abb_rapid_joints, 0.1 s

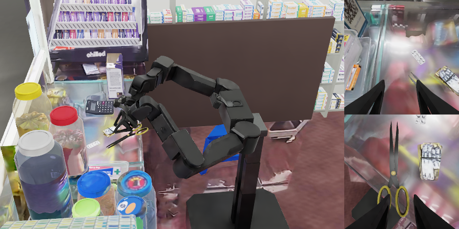R joints -112 10 83 -77 -101 -30 81, 624 60 76, 33 28 -90, 64 -76 0, 35. L joints 100 -35 -66 91 60 49 -87, 688 211 133, 78 -1 -63, 0 -100 0, 47. Torso joints 120. Base. Camera 606 1617 1151, -9 -82 -56, -99 11 0
T_ROB_R: MoveAbsJ [-111.9,9.9,83.4,-77.3,-101.2,-29.9,80.6], vmax, fine, tool0;
T_ROB_R: g_MoveTo 35.4;
T_ROB_L: MoveAbsJ [100.4,-35.1,-65.9,90.6,60.0,48.9,-87.3], vmax, fine, tool0;
T_ROB_L: g_MoveTo 46.6;
Set_torso [120.0];
Set_base [0.0,0.0,0.0];

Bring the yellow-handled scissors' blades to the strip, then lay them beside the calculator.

T_ROB_R: MoveAbsJ [-111.1,7.2,83.7,-74.9,-100.4,-29.8,78.9], vmax, fine, tool0;
T_ROB_R: g_MoveTo 34.9;
T_ROB_L: g_MoveTo 46.0;
Set_base [0.0,0.1,0.0];
